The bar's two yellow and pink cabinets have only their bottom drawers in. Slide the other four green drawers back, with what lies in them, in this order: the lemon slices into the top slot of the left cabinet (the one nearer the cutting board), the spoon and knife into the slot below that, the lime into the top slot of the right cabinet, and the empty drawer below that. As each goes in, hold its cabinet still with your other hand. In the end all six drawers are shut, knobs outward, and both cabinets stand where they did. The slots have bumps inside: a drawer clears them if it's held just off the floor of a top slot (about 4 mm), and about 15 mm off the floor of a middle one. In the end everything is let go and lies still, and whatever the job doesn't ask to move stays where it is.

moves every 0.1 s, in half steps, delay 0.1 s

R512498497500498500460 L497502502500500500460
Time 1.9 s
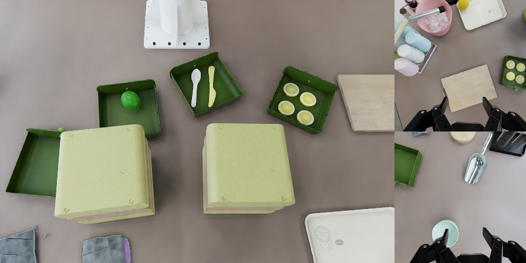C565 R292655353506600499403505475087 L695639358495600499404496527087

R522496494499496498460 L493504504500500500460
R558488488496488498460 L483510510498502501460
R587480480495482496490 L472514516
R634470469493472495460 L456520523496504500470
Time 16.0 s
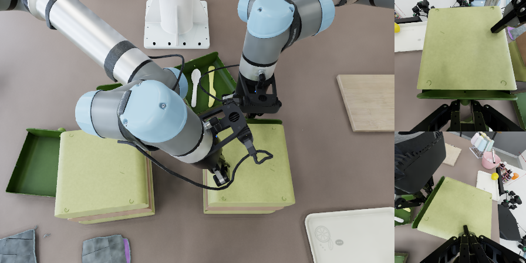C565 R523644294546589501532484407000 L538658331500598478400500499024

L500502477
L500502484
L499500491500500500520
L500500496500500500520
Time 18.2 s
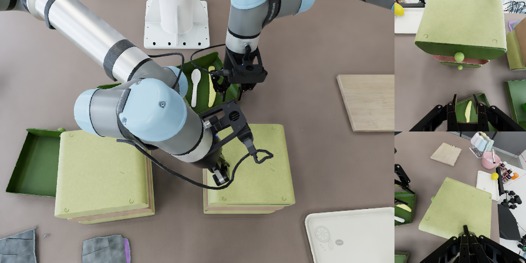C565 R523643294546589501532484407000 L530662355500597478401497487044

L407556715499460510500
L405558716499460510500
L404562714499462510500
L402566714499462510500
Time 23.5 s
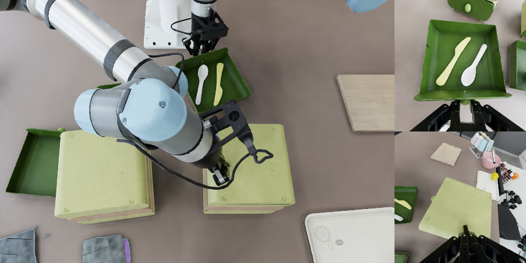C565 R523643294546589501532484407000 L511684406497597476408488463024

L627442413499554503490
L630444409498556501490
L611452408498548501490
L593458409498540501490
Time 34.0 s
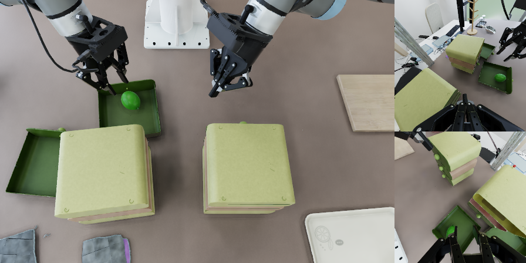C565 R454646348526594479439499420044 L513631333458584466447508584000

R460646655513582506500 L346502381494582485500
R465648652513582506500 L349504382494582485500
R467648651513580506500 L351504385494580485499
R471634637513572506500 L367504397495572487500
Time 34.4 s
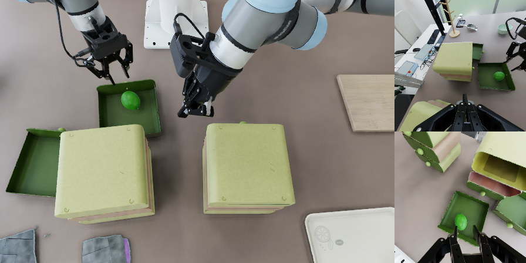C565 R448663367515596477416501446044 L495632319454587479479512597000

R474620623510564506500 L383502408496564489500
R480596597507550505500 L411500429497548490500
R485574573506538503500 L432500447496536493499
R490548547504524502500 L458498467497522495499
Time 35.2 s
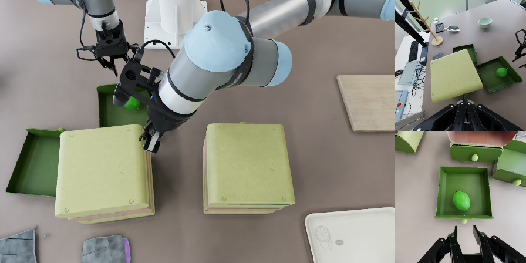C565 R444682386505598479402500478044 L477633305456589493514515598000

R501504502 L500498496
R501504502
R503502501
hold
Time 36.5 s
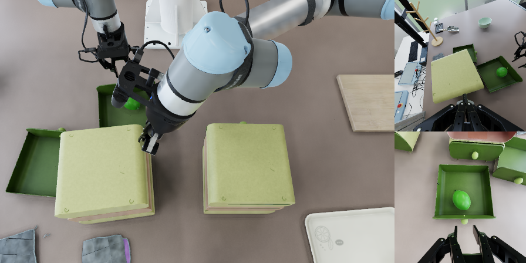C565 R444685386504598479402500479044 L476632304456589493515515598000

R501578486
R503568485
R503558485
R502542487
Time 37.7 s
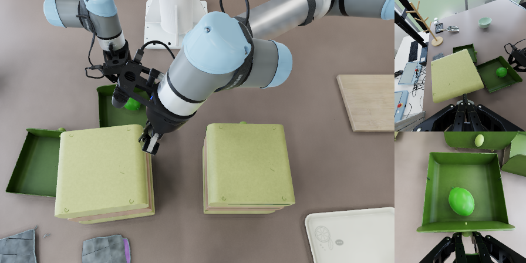C565 R444699383504598479402499481024 L476632304456589493515515598000

R500500500500500500476
R500500500500500500476
R500492500 L494504497
R500484500 L488508491
R500462500 L471520478
R500440500 L453528467
R498410501 L445536460
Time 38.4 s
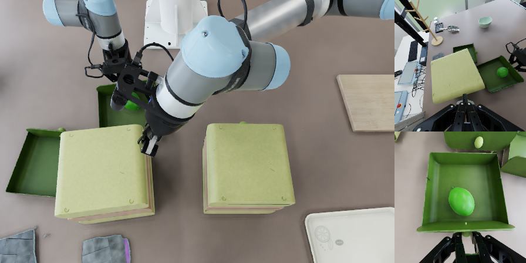C565 R444697383504598479402499481024 L475634303456590493515515598000

R498386501 L443540457
R490358503 L451538463498502501499
R481338504500502500490 L460536470
R466340506499504498490 L470530480
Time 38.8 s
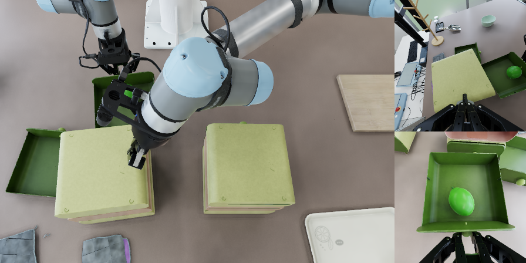C565 R444684383504598479402499481024 L469638298456589493515515598000

R454348508 L478528485
R451372498497506499490 L483520491
R453394490 L490512494
R463420473 L492506498
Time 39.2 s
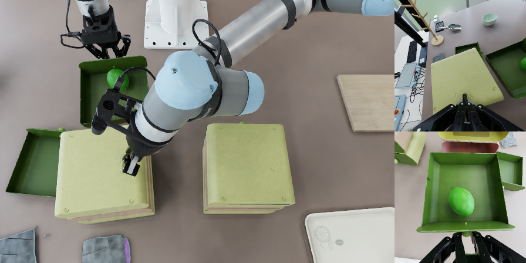C565 R440666383504598479402500482024 L467642296456589493516516597000

R476442458 L495502499
R486462455 L496498500
R494476457
R499486470
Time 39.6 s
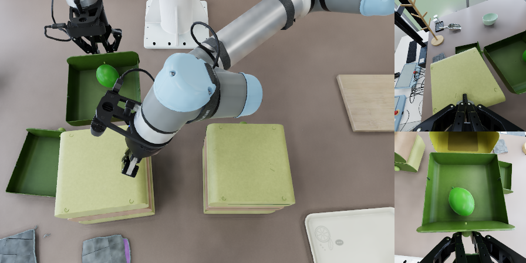C565 R436658379503597478401500483024 L466643296456589493516516597000

R501494481
R500498488
R500500496
hold
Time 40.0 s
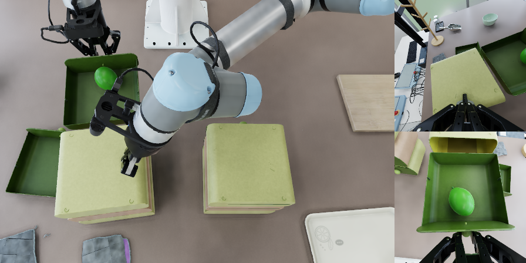C565 R436657376503597478401500484024 L466642296456589493516516597000

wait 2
R503502494
R506504487500502500490
R508506482
R510508478
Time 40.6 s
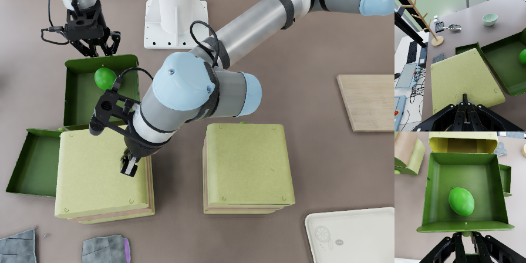C565 R436657375503597478401500484024 L466642296455589493516516597000

R508506482
R506504487
R505502493
R502500496
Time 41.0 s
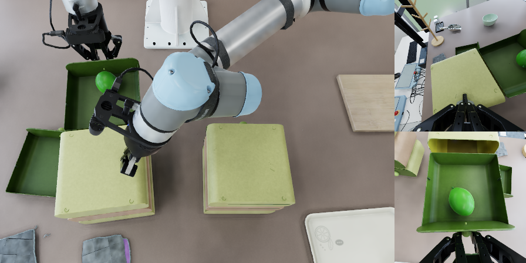C565 R437658373503597478401499484024 L466642296455589493516516597000

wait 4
R499500494 L502506499
R499500487 L502508499
R501500474 L502512499
R504500463 L500514500
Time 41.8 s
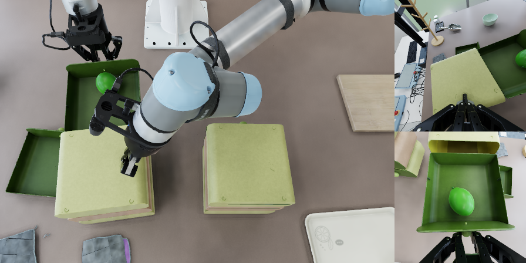C565 R438658372503597478401500484024 L466642296456589493516516597000

R505500460 L500512500
R505500460 L500508500
R504500470 L500508500
R502500480 L501506502
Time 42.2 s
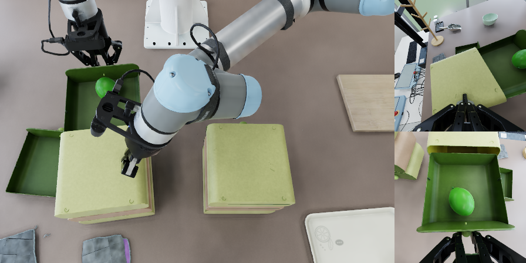C565 R438658368503597478401500484024 L466643296455589493516516597000

R502500487 L501506502
R501500495 L501506502
L501506502
L501506502
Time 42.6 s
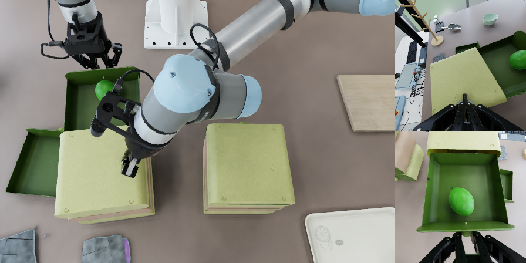C565 R438658365503597478401500484025 L466643296455589493516516597000

L501506502
L501506502
L501506502
L501506502
L501506502
L501506502
L501506502
L501506502
L501506502
L501506502
R501500490 L501506502
R502502483 L501506502
R505502460 L501506502
R509504439 L501506502
R514502420 L501506502
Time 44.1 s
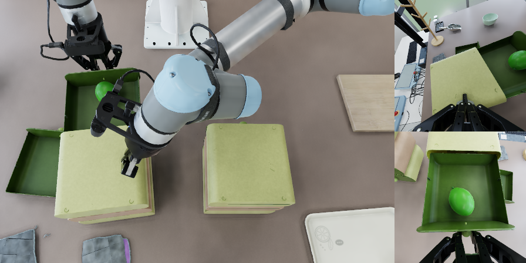C565 R438658364503597478401500484025 L466643296455589493516516597000

R515502406 L501506502
R517502398 L501506502
R517500393 L501506502
R518500391 L501506502
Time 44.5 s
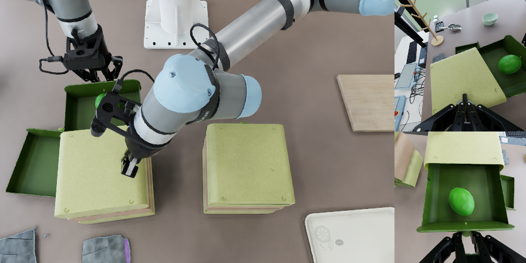C565 R440659354503597478401500484025 L466643296455589493516516597000

R517500389 L501506502
R517500389 L501506502
R517500389 L501506502
R515500394 L501506502
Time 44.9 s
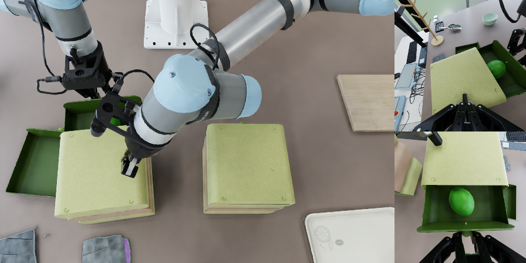C565 R442659341503597478401499484025 L466643296455589493516516597000

R515500399 L501506502
R514500416 L501506502
R511500431 L501506502
R509500444 L501506502
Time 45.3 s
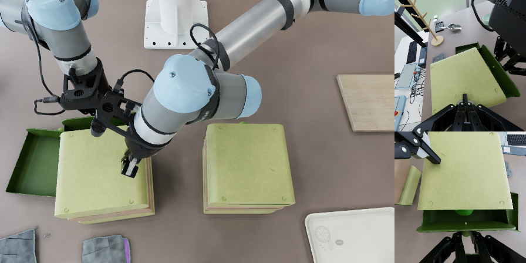C565 R444659329503597478401499484025 L466643296455589493516516597000

R508500454 L501506502
R507500459 L501506502
R505500465 L501506502
R504500475 L501506502
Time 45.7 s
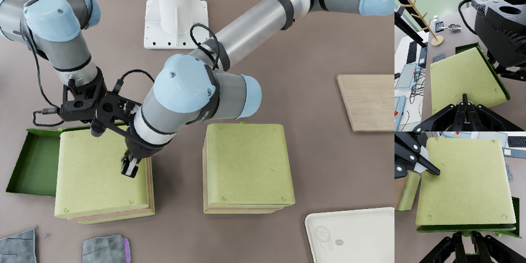C565 R445659323503597478401500484025 L466643296455589493516516597000

R503500482 L501506502
R503500489500502500520 L501506502
R500500493500502500520 L501506502
R500500496500502500520 L501502502
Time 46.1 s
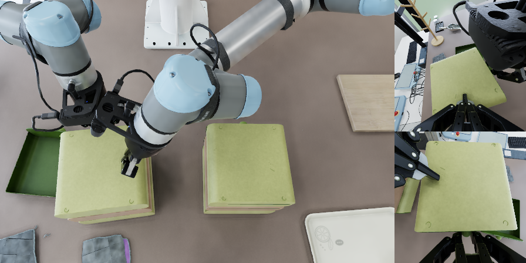C565 R445659321503597478401500484025 L466643296455589493516516597000

R501500497500500500519 L501496502
R501500497500500500512 L501496502
L501496502
hold
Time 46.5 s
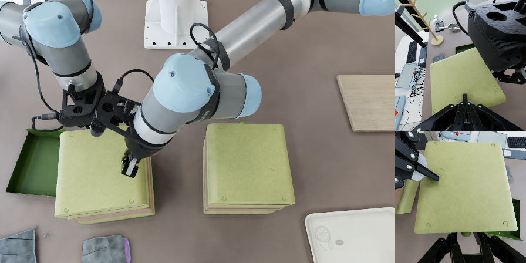C565 R445659321503597478401500485044 L466643296455589493516516597000

hold
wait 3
R498498513
R494496526
R483496554
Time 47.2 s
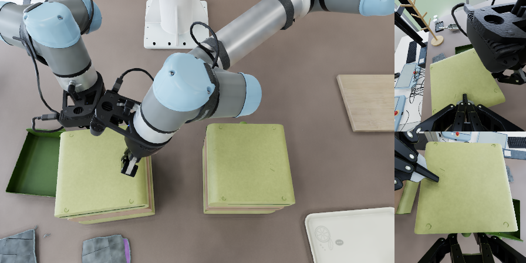C565 R445659321503597478401500485044 L466643296456589493516516597000

R469500578500504500500
R440516581500508500500
R414532575500510500500
R375558563501516502500
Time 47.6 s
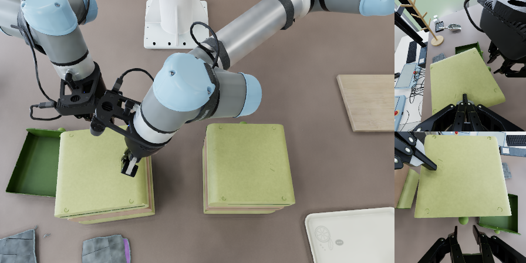C565 R442659328503597478401500486044 L466643296455589493516516597000

R346580554503520501500
R322596547503524501500
R306604545502526499500
R313600541502526499500
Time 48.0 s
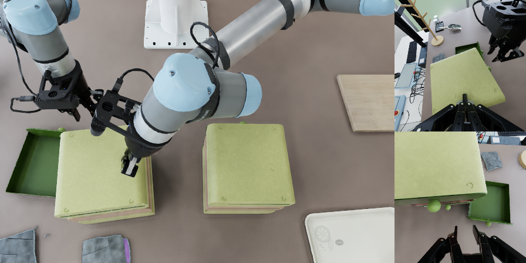C565 R425668335501598478400500494044 L466643296455589493516516597000

R325594536502524499500
R362574529502518499500
R392558521501514502500
R429538513501510502500
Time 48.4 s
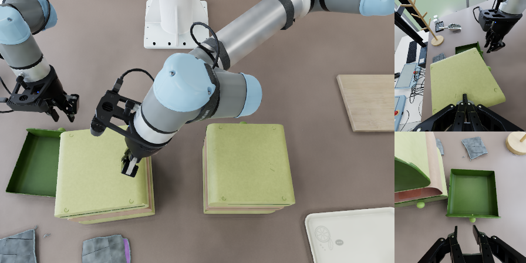C565 R405679339500598479400500503044 L466643296455589493516516597000

R457522509501506502500
R475512505
R486506504
R492504502
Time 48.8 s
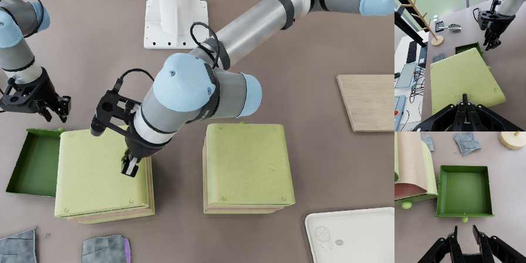C565 R398682340499598479400500506044 L466643296455589493516516597000

R494504501
R496502500
hold
hold
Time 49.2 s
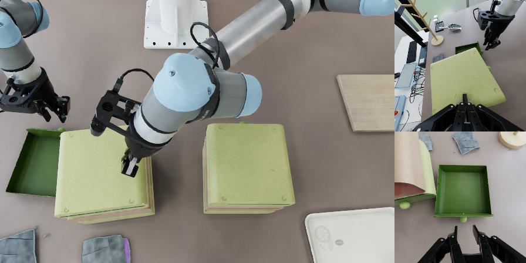C565 R398682340498598479400500506044 L466643296455589493516516597000

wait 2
R501510497
R501522495
R501548490
R505570485499502498500
R504578484
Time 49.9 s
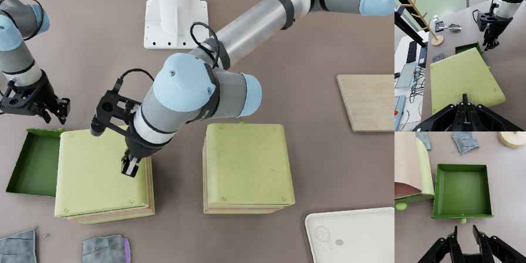C565 R397685340498598479400499507044 L466643296456589493516516597000

R503578482
R503568482
R504558484
R504542486
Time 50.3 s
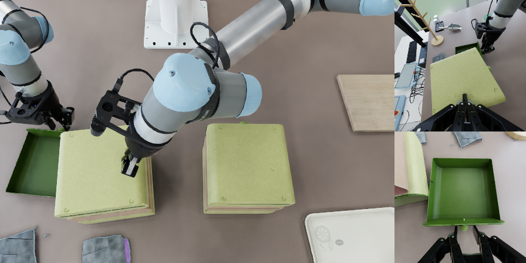C565 R397694337498598479400500508044 L466643296456589493516516597000

R504528491
R504516495500500500490
R503508498500500500490
R504504500500500500460
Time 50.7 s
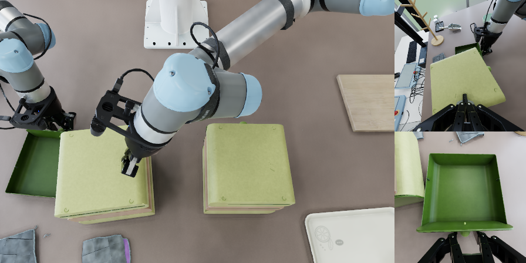C565 R397698336498598479400500508044 L466643296456589493516516597000

R504502500500500500460
R504500500500500500466
R502498499500500500467
R500498500500500500475
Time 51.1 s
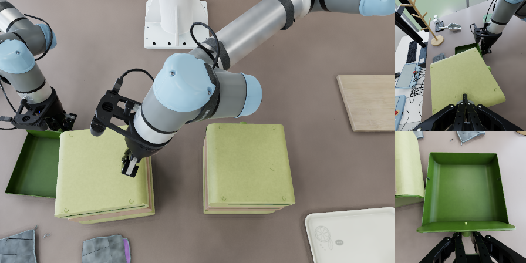C565 R397699336498598479400500508025 L466643296456589493516516597000

R500498500500500500475
R498498501500500500475
R496490505
R493482508
R487464526
R480448542
R476438574500498500490
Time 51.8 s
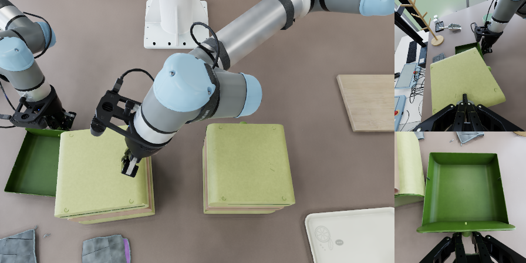C565 R397697337498598479400500508025 L466643296456589493516516597000

R473432601
R473430633500494500490
R472428659500494500490
R483430662500492500490
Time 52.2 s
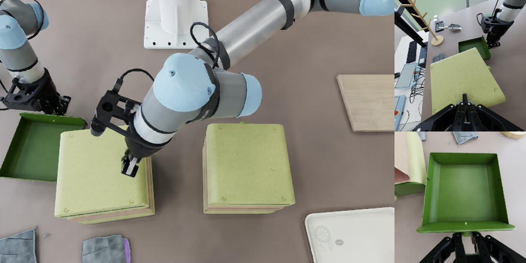C565 R394689348498598479400500507025 L466643296456589493516516597000

R493432661500492500490
R519440641500490500490
R542446621500490500490
R579456597500486500490
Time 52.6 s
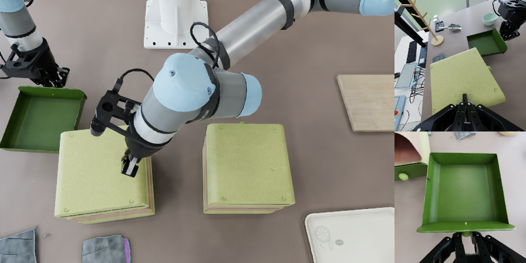C565 R393681367499598479400500503025 L466643296456589493516516597000

R609464578500484500490
R644470558500482500490
R671474544499480498490
R679478531499480498490
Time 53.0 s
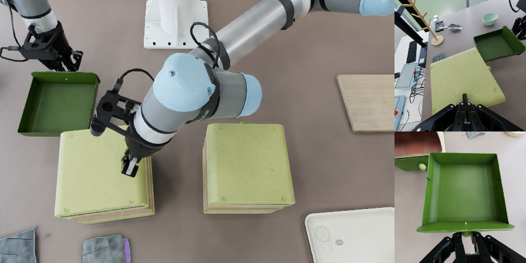C565 R405677377500598479400499497025 L466643296456589493516516597000

R682480520499480498490
R660484500499482498490
R638490483498484501490
R601494472498490501490
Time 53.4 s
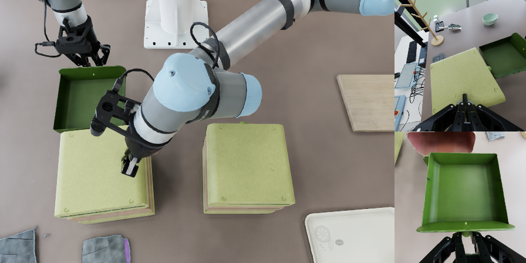C565 R426674380503598479401500489025 L466643296456589493516516597000

R571498466498492501490
R544498472
R523500480
R512500489
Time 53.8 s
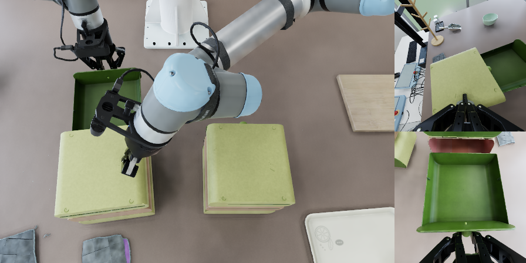C565 R436674376503598478401500485025 L466643296456589493516516597000

R505502493
R502502496
hold
hold
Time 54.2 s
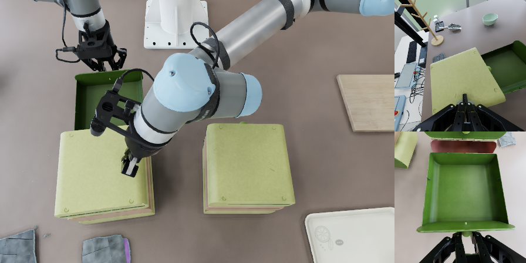C565 R437674375503597478401500485025 L466643296456589493516516597000

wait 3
R500498493 L500502500
R501498486 L500504500
R503498473 L500506500
R504496463 L500508500
R506498458 L500508500
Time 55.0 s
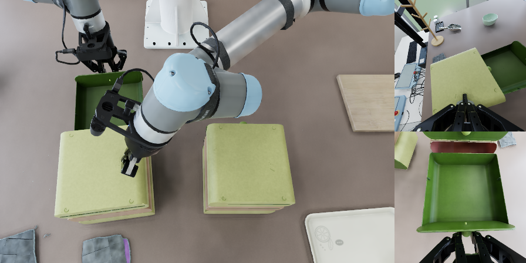C565 R437674374503597478401500485025 L466643296455589493516516597000

R505498453 L500506500
R505498456 L498506501
R505498460 L500506500
R504500470 L501506502
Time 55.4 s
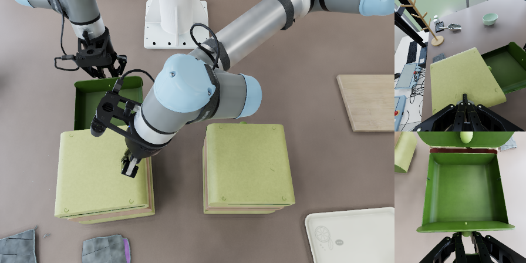C565 R438673368503597478401500485025 L466643296455589493516516597000

R503500482 L501504502
R503500489 L501504502
R501500495 L501504502
L501504502
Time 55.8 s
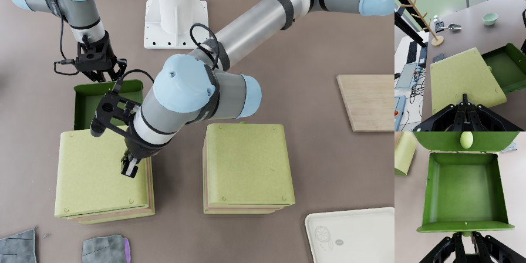C565 R438673366503597478401500485025 L466643296455589493516516597000

L501504502
L501504502
L501504502
L501504502
L501504502
L501504502
L501504502
L501504502
R500500493 L501504502
R503500485 L501504502
R506500462 L501504502
R509500439 L501504502
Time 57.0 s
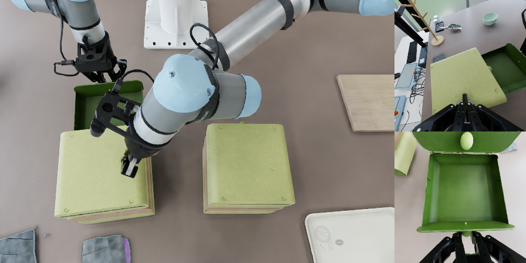C565 R438673365503598478401500485025 L466643296455589493516516597000

R511500420 L501504502
R515498406 L501504502
R516498396 L501504502
R517498393 L501504502
